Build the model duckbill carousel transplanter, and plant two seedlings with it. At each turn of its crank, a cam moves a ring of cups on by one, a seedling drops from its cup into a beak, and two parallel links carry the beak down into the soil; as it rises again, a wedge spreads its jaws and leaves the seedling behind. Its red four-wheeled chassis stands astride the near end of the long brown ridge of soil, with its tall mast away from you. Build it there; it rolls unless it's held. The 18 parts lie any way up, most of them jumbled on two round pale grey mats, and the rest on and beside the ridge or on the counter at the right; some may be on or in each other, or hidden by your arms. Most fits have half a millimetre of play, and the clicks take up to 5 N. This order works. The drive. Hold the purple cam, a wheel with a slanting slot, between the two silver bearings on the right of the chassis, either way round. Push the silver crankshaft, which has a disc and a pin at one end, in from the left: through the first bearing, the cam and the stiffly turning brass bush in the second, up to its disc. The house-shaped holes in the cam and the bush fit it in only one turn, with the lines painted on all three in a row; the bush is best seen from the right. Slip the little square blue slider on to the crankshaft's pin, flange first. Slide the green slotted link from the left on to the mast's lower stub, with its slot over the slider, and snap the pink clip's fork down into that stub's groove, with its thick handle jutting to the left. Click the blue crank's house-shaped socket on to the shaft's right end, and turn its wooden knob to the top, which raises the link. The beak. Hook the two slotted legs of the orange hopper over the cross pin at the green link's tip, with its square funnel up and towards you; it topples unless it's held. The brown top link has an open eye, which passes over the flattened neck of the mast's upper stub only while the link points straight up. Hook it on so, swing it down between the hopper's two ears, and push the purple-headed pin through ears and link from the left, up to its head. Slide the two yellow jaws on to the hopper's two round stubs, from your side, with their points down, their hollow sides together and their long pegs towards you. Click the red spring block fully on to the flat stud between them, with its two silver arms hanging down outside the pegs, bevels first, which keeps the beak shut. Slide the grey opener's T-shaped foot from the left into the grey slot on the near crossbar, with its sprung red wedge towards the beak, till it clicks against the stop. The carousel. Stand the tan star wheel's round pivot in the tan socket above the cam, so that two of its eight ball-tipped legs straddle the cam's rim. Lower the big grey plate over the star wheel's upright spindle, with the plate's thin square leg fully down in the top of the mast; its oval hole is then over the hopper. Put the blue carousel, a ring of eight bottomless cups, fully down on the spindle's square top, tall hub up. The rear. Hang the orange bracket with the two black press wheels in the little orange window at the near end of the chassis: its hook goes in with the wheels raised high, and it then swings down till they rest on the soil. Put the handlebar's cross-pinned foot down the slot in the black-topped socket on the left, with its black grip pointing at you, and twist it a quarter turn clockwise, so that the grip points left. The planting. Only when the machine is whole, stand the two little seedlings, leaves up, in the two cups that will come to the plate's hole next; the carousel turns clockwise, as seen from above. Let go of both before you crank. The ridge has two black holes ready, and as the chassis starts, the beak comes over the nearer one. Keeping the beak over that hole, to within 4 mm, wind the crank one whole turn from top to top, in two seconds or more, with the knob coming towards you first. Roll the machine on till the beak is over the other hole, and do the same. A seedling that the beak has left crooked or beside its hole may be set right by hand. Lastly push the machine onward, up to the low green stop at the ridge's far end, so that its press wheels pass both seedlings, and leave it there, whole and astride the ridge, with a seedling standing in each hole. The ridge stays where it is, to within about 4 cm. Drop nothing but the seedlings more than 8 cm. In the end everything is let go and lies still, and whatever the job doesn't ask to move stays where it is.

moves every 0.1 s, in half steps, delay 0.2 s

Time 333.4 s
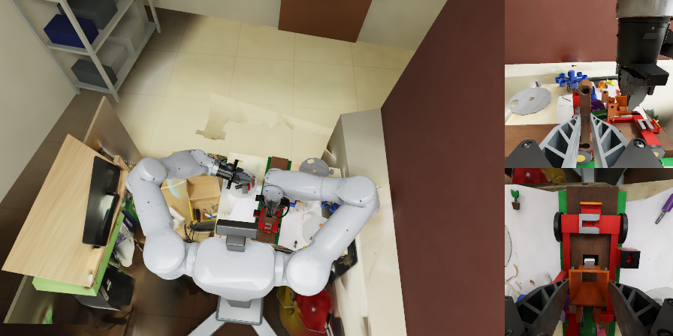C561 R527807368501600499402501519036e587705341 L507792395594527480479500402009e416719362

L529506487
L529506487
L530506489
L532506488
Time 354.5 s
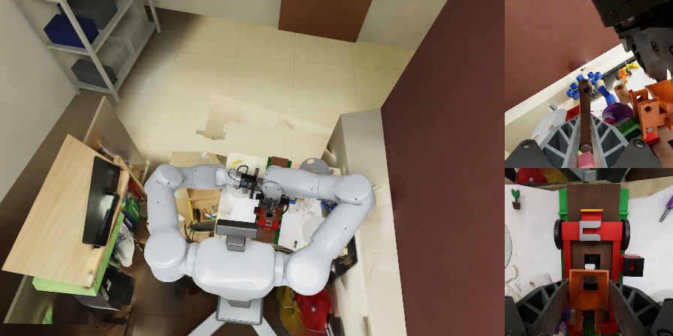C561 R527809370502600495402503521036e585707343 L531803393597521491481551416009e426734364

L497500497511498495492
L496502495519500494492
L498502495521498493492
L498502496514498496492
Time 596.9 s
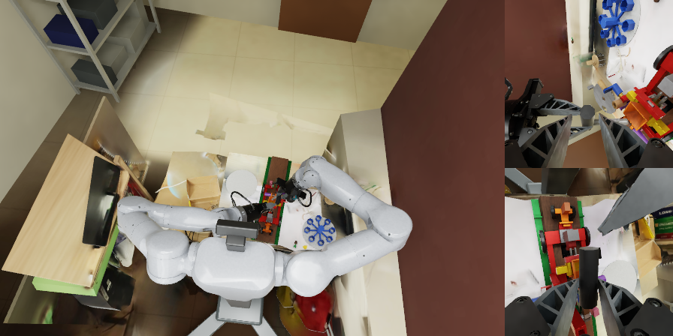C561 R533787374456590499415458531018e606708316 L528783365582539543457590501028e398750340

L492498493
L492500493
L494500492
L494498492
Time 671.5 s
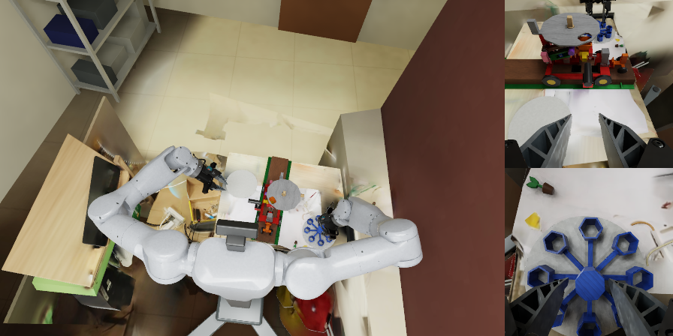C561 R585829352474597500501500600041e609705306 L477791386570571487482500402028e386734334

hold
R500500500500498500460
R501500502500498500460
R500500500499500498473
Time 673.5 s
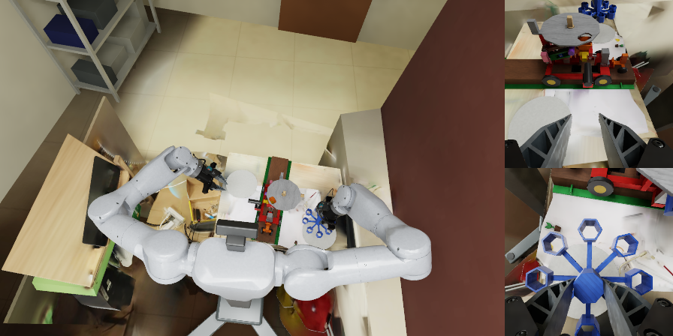C561 R578803357474597500505501600027e609695296 L477791386570571487482500402028e386734334

R458404539503506497490
R451412542504506498490
R443416543502508499490
R457448532499506498490
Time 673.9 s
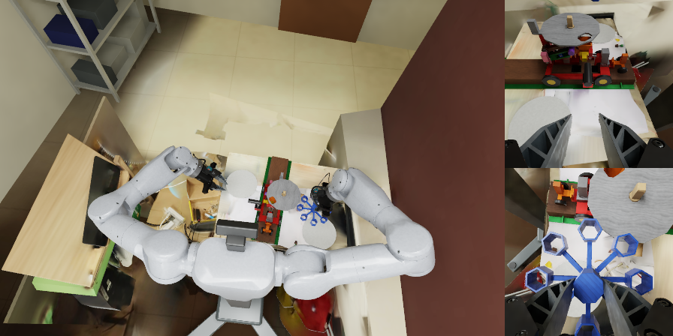C561 R569784364474597503511500599027e605686297 L477791386570571487482500402028e386734334

R474478520
R480490513499504498490
R479488516
R478488514500504500490
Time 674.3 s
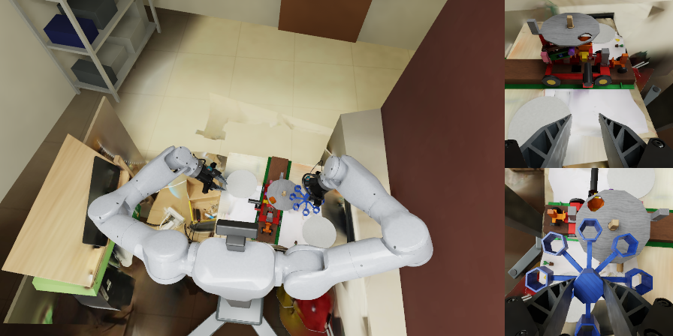C561 R561775369474597504515500599027e602681301 L477791386570571487482500402028e386734334

R481490515
R479490516500504500490
R486492513
R485500511
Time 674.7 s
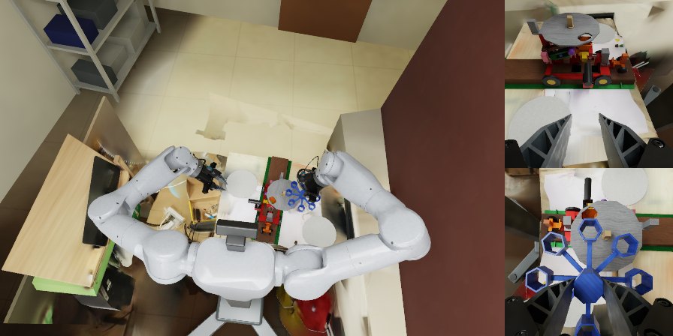C561 R556772373475597505518500598027e600679304 L477791386570571487482500402028e386734334

R481506515500504500490
R477508517
R478508514499504498490
R478508514
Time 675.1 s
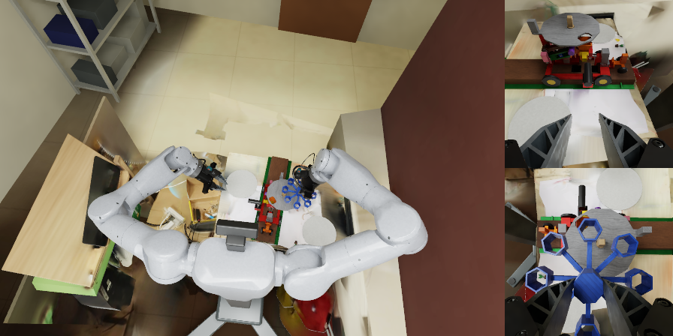C561 R552772376474597506521500598027e598678308 L477791386570571487482500402028e386734334

R476510515500504500490
R477510517
R485506511
R489512509499502498490
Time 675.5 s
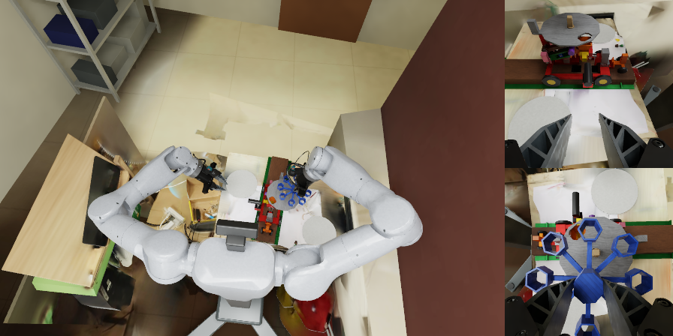C561 R548773379475597507524500597027e596678313 L477791386570571487482500402028e386734334

R487518510
R484520507498502501490
R485518507
R490516507500502500490
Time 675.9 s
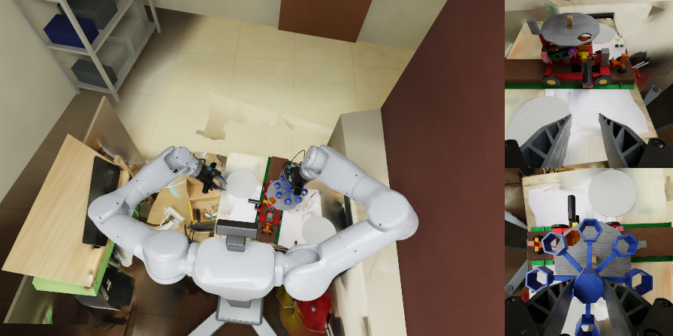C561 R545776381475597507525500597027e594678316 L477791386570571487482500402028e386734334

R490514507
R490514507500502500490
R492512506
R493510503
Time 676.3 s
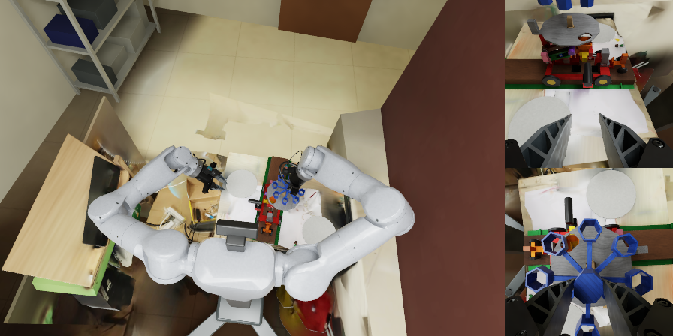C561 R542779383475597507526500596027e593679319 L477791386570571487482500402028e386734334

R495506502
R496508502
R496510502
R498510501500502500490
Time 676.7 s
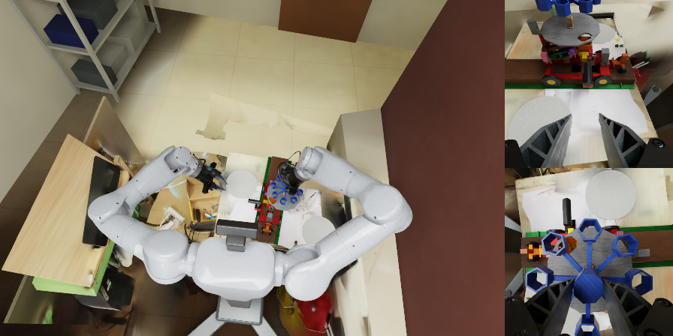C561 R541781383475597507527500596027e593680321 L477791386570571487482500402028e386734334

R498508501
R497508499e493498508
R497506499
R500506500
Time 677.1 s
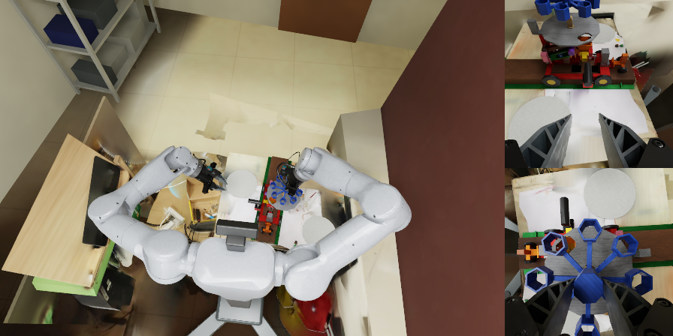C561 R541783384475597508528499596027e592680322 L477791386570571487482500402028e386734334

R498506501
R498506501
R497506499
R498506501
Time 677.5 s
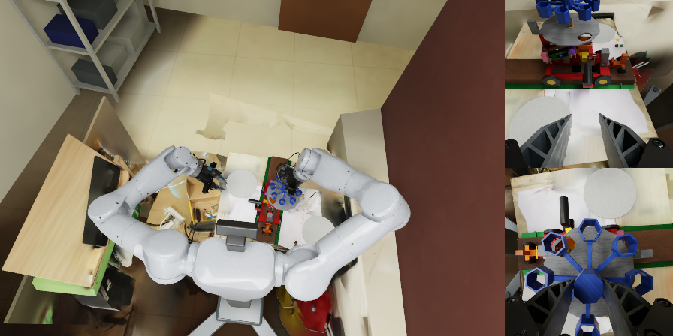C561 R541784384475597508528499596027e592680323 L477791386570571487482500402028e386734334

R497506499
R496506502
R496506502
R496506502
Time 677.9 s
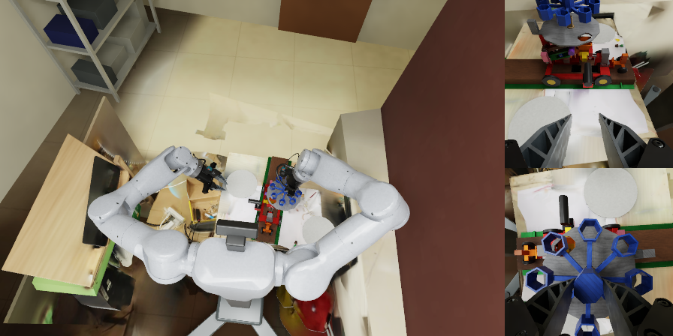C561 R541785384475597508528499596027e592681324 L477791386570571487482500402028e386734334

R496504502
R498504501
hold
hold
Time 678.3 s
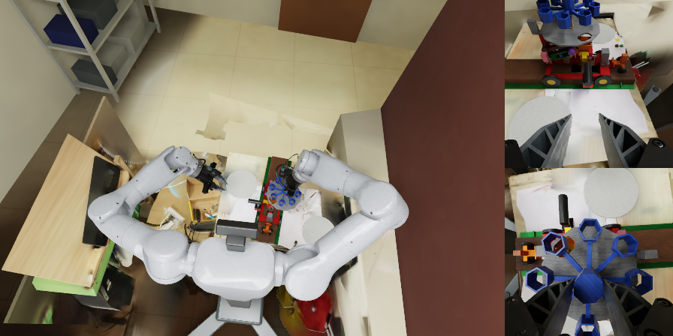C561 R540786384475597507528500596027e591681324 L477791386570571487482500402028e386734334

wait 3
R498502501
R498504501
R498506501
R500506500
R500506500
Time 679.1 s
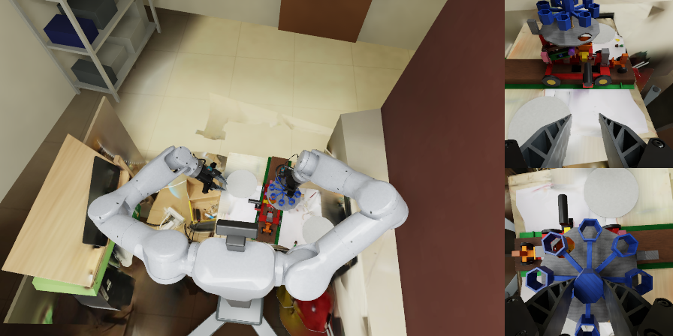C561 R540787384475597508528499596027e591682325 L477791386570571487482500402028e386734334

R500506500
R500504500
R500504500
R500506500
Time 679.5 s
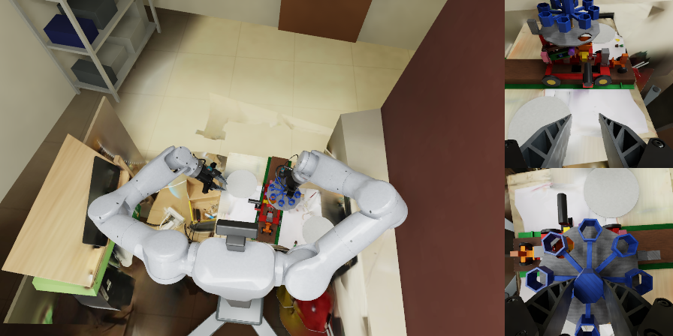C561 R540788384475597508528500596027e591682325 L477791386570571487482500402028e386734334

R500506500
R500506500
R500506500
R500506500
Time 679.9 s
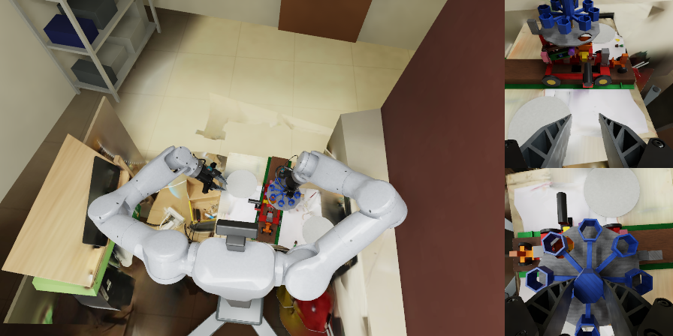C561 R540789384475597508528500596027e591682326 L477791386570571487482500402028e386734334

R500506500
R500506500
R500506500
R500506500
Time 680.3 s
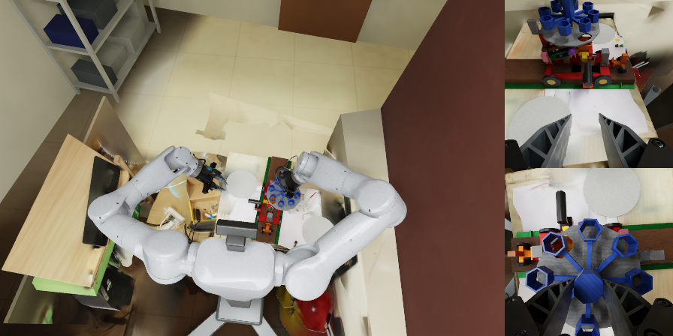C561 R540790384475597508528500596027e591683326 L477791386570571487482500402028e386734334

R500506500
hold
R500504500
R500506500
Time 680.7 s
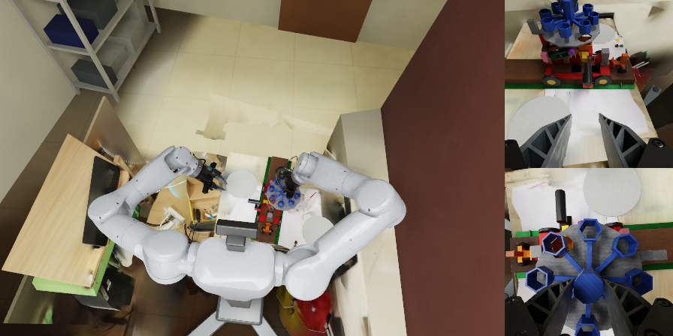C561 R540791384475597508528500596027e591683327 L477791386570571487482500402028e386734334

R500506500
R500506500
R500506500
R500504500
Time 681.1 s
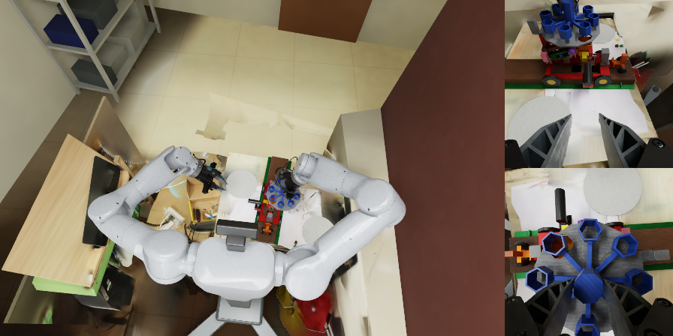C561 R540792384475597508528500596027e591684327 L477791386570571487482500402028e386734334

R500504500
R500506500
R500506500
R500506500
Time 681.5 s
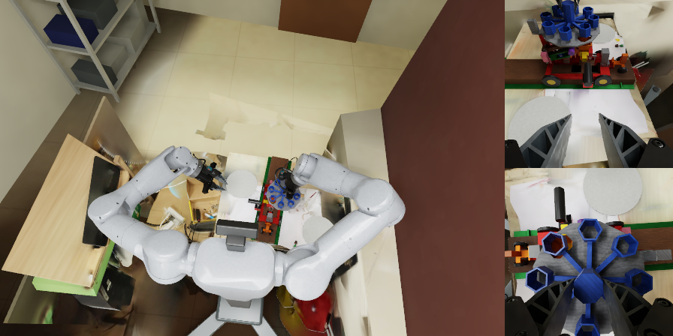C561 R540793384475597508528500596027e591684327 L477791386570571487482500402028e386734334

R500504500
R500504500
R500506500
R500506500
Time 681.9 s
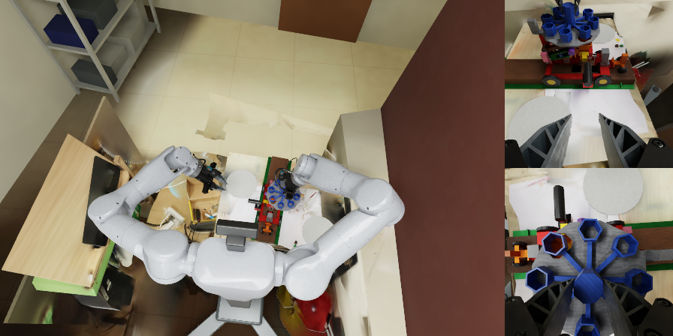C561 R540794384475597508528500596027e591685328 L477791386570571487482500402028e386734334

R500500500
R500500500
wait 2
R500500500500500500514
R500500500500500500513
R502500499500500500511
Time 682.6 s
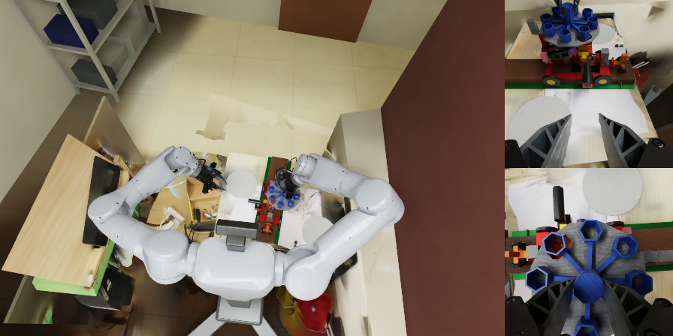C561 R540794384475597508528499596027e591685328 L477791386570571487482500402028e386734334

hold
hold
hold
hold
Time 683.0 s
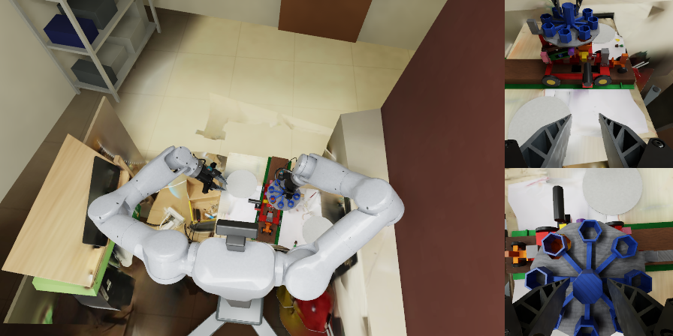C561 R540794385475597508528499596038e591685328 L477791386570571487482500402028e386734334

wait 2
R509494496
R519488494
R524484494
R524484496
R516488497
R516492493502498499500
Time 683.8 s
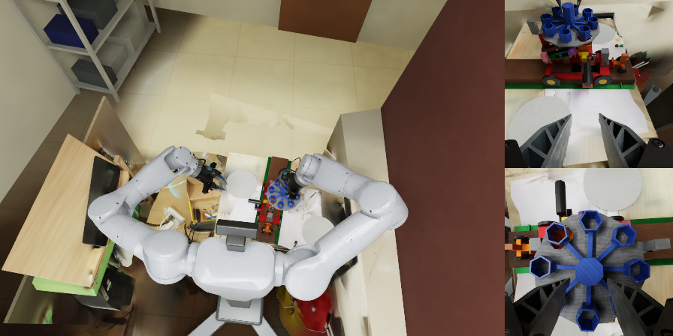C561 R544792383475597507527500596038e593684325 L477791386570571487482500402028e386734334

R519494485504494498500
R520492482504494500500
R520490482504494500500
R521490484505494498500
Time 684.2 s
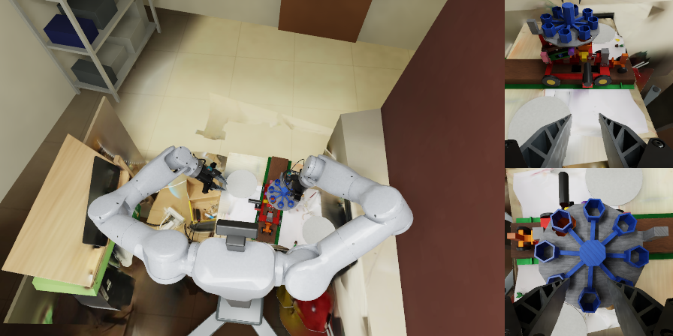C561 R548791381476597508525498597038e595683321 L477791386570571487482500402028e386734334

R519492485505494498500
R516498482506490499500
R514502476508488499500
R512504473508488499500
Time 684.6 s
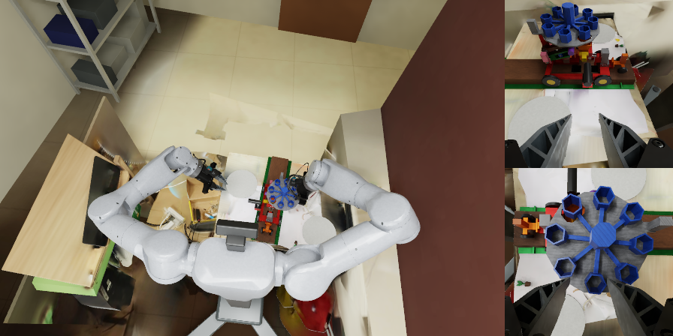C561 R552789378477597511519494598038e598682315 L477791386570571487482500402028e386734334

R509504476508486499500
R509502481507488497500
R509504481507490497476
R510506478510488498476
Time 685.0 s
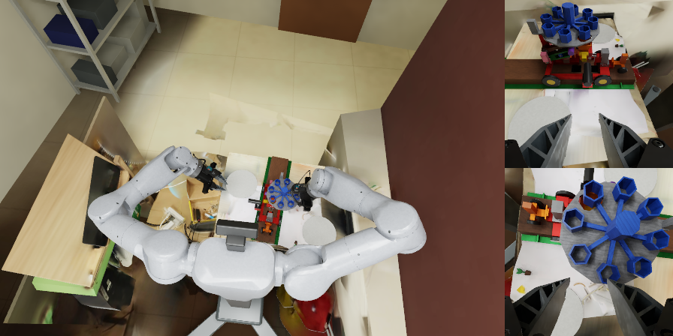C561 R555791372478597513509488599038e601683309 L477791386570571487482500402028e386734334

R509508476510486498486
R507506477508486499500
R507504482506490499500
R505506482508490499500
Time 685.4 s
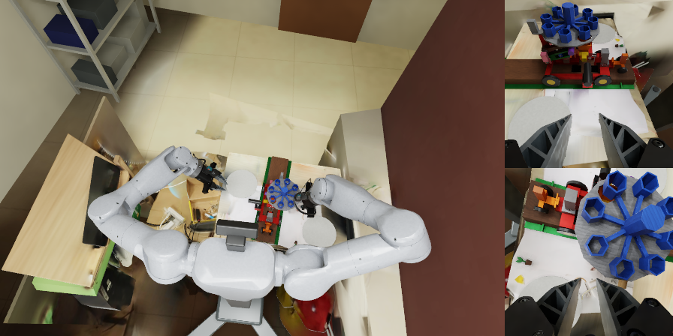C561 R557792368479596517499482598015e603683304 L477791386570571487482500402028e386734334

R506508480509488496500
R505510476507486497500
R505510476510486498500
R504508480508490499500
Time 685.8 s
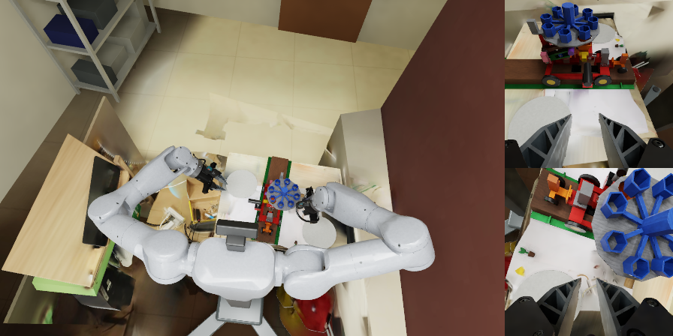C561 R559794363479596520490477597015e604683299 L477791386570571487482500402028e386734334

R504508480506490499500
R504510480509486496500
R505512476509486496500
R505512476507486497500
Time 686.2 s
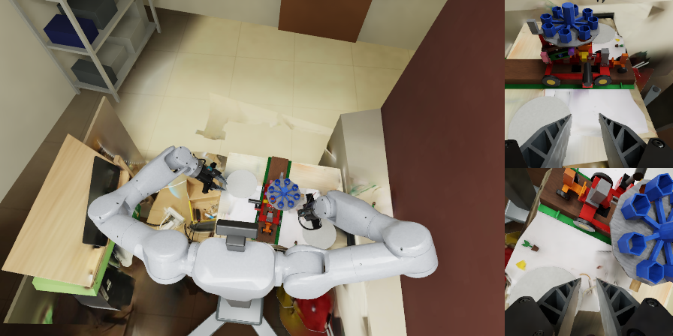C561 R560797359479595524480472594015e604682296 L477791386570571487482500402028e386734334

R506510480505490498500
R504512480507490497500
R504514479509488496500
R502516475507486497500
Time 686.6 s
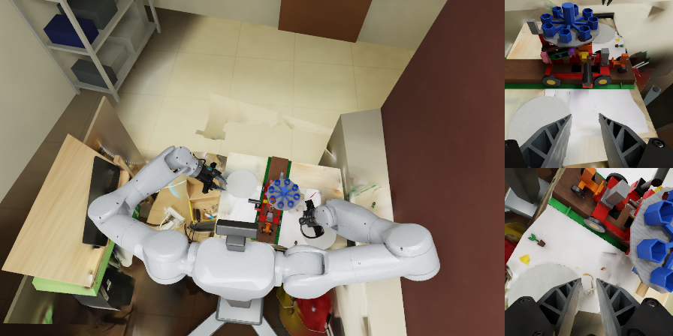C561 R561799355478594528471467590015e603680294 L477791386570571487482500402028e386734334

R503516477507486497500
R504514479505490498500
R500518476505490496500
R500520476505488496500
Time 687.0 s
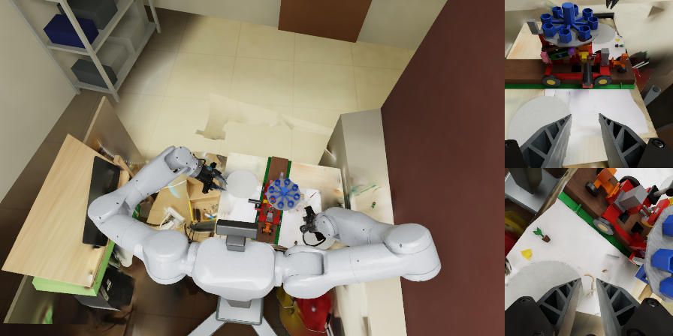C561 R562802351478592532461462584015e602679294 L477791386570571487482500402028e386734334

R499520474505486498500
R502520475507486497500
R503520477505490498500
R500520476505490498500
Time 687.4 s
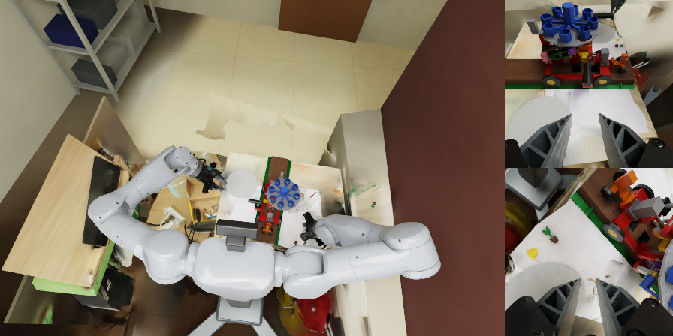C561 R562806347477591534452459577015e603680295 L477791386570571487482500402028e386734334

R499522478507488497500
R496524476505488498500
R496524476505490498500
R498522477505490498500
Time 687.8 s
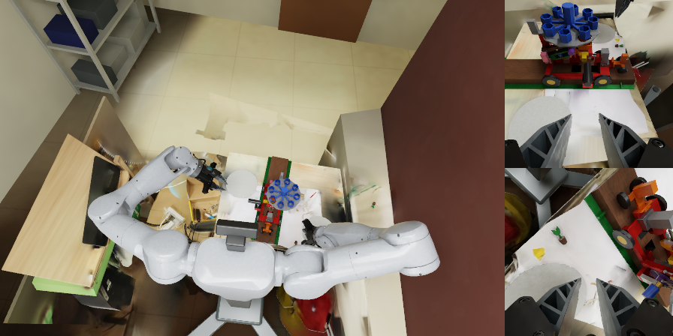C561 R562810343476590537444456570015e603681297 L477791386570571487482500402028e386734334

R497514484504494498500e502508514
R498516486504494498500
R497520484505490498500
R498522481505490498500
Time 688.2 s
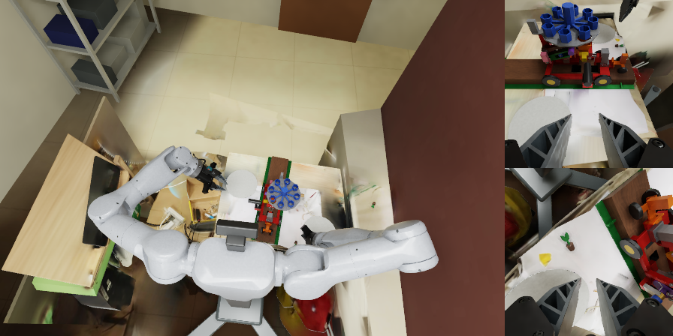C561 R561813339475589539439454564015e605685299 L477791386570571487482500402028e386734334

R498522481505490498500
R496520482505492498500
R497518484504494498500
R497514488502496499500
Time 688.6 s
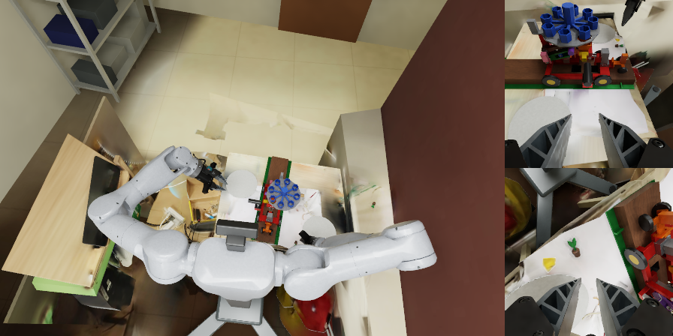C561 R560817336473587541433453557015e606688300 L477791386570571487482500402028e386734334

R499512492502496499500
R499512492504494498500
R499512492504494498500
R499512492504496498500
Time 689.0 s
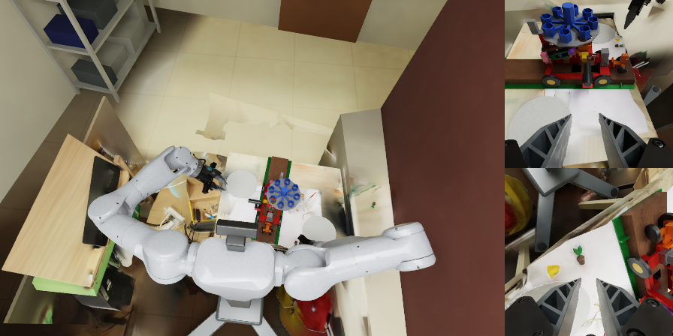C561 R560820334472587542430452553015e607692300 L477791386570571487482500402028e386734334

R498510495504496498500
R498508495
R500508496502498499500
R500508496502496499500
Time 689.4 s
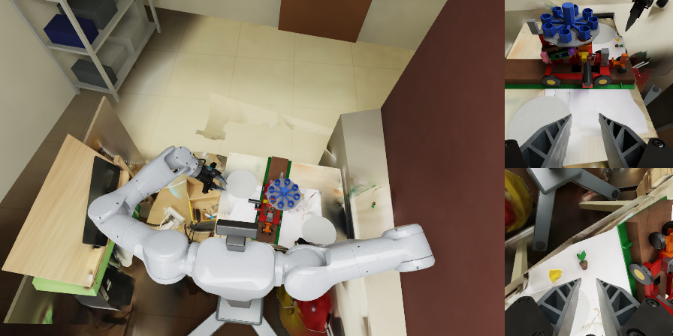C561 R559822332472586543428452549015e608695300 L477791386570571487482500402028e386734334

R500506496
R499506498502498499500
R499506498
R501506497502498499500
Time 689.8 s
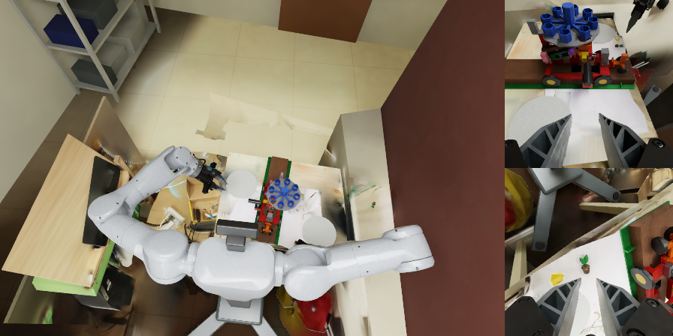C561 R559823331471586543426451547015e609696300 L477791386570571487482500402028e386734334

R501504497
R500504500504498498500
R499504498
R501506497
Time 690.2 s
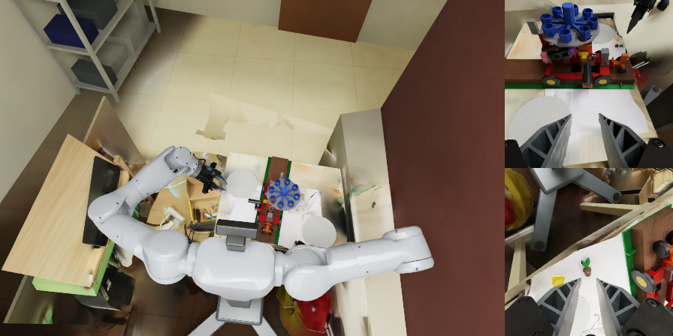C561 R558824330471585543425451545015e609698299 L477791386570571487482500402028e386734334

R501506497502498499500
R499506498
R499504498502498499500
R499504498
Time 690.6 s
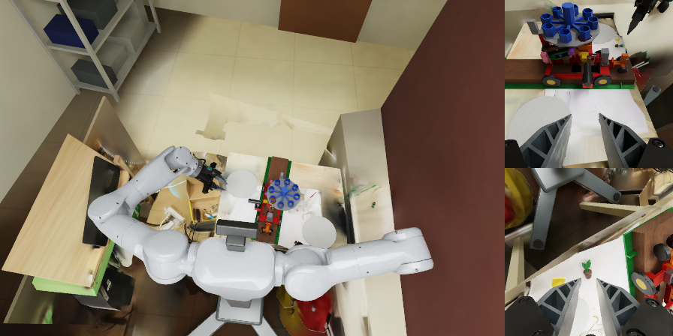C561 R558825330470585544424451543015e610699299 L477791386570571487482500402028e386734334

hold
hold
hold
hold
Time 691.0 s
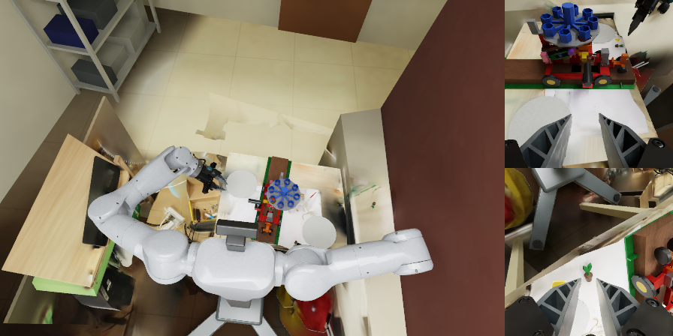C561 R558826329470585544424451543015e610700298 L477791386570571487482500402028e386734334

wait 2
R499502503497496493513
R497506503492494488513
R489504505489492485508
R487506506485488481500
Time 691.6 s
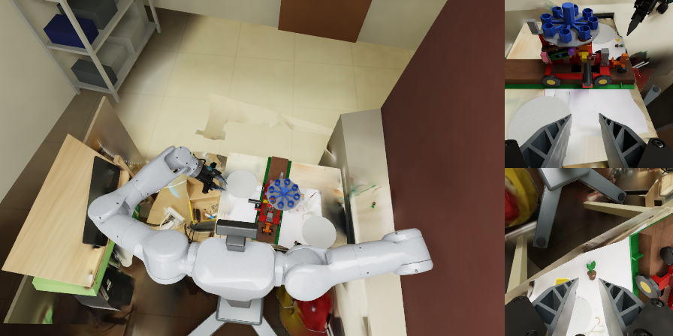C561 R559826330473587542421455542023e610700299 L477791386570571487482500402028e386734334

R484504509484486479500
R484504509483488477500
R482506508483488477500
R479506507484488479500e500548530
